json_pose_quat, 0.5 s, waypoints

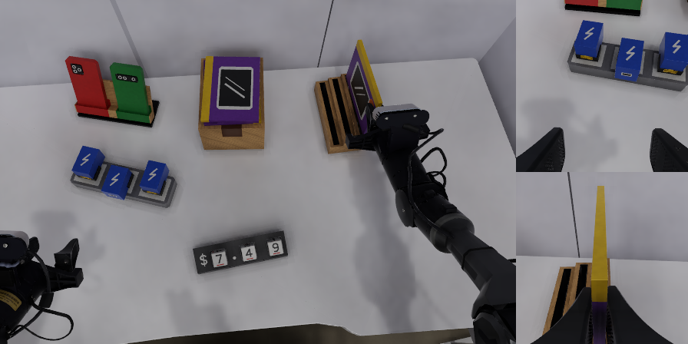R 473 -279 138, 94 7 -33, 7 -100 -2, 8. L 251 277 165, 71 -7 -70, -11 -99 -1, 57. Camera 100 -34 799, 37 -3 -93, -7 -100 0
{"right": {"position": [0.473, -0.279, 0.138], "rotation": [0.030, -0.815, -0.022, -0.578], "gripper": 0.008}, "left": {"position": [0.251, 0.277, 0.165], "rotation": [0.017, 0.921, -0.050, 0.387], "gripper": 0.057}}

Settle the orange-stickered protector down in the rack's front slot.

{"right": {"position": [0.486, -0.230, 0.150], "rotation": [0.033, -0.773, -0.025, -0.633], "gripper": 0.000}}
